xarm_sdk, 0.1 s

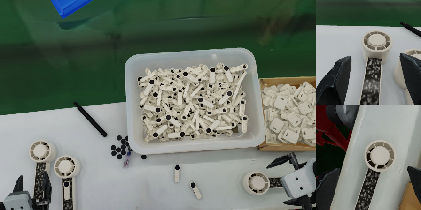R 131 -294 111, -16 53 -83, 96 27 -1, 80. L 203 288 86, 94 5 -34, 5 -100 -1, 54. Camera 149 -11 867, 26 -2 -97, -10 -100 0
right.set_servo_cartesian([131.2, -294.4, 110.9, -179.2, -33.7, 105.0])
right.set_gripper_position(830)
left.set_servo_cartesian([203.2, 287.9, 85.6, -178.5, -70.3, 1.4])
left.set_gripper_position(555)

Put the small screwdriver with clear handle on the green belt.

right.set_servo_cartesian([131.3, -294.2, 110.9, -179.2, -33.8, 105.1])
right.set_gripper_position(840)
left.set_servo_cartesian([221.1, 259.7, 82.2, -186.7, -69.5, 5.6])
left.set_gripper_position(563)
